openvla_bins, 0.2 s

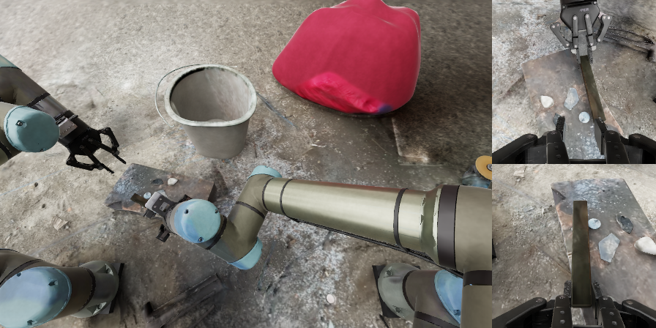R -232 160 640, -49 18 85, 45 -78 42, 24. L -378 3 605, 48 65 59, -59 74 -33, 36. Camera 765, -1 -43 -90

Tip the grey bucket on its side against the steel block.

128 128 128 128 128 128 0 142 94 130 148 143 163 105
